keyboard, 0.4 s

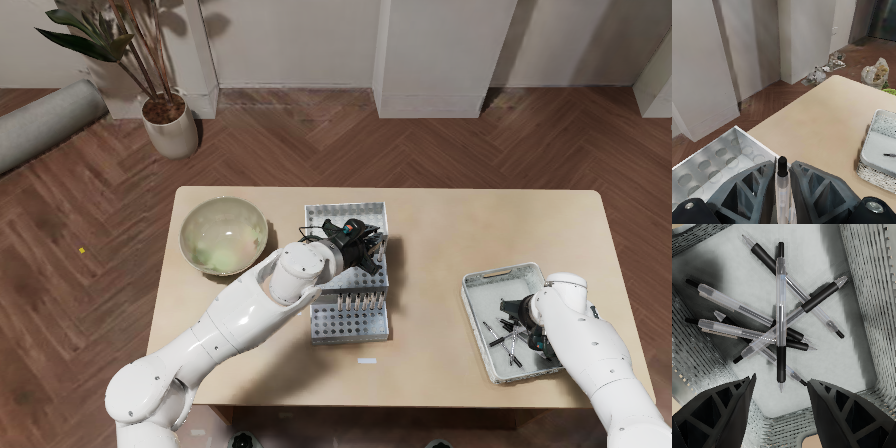R 436 1203 443, 4 97 24, -97 -1 22, 38. L 86 1014 558, 63 49 61, 69 2 -73, 9. Camera 1300, 0 87 50, 100 0 0

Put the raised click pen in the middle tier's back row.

R> d2 f34 w7 q1 x15 L> f16 w1 x9
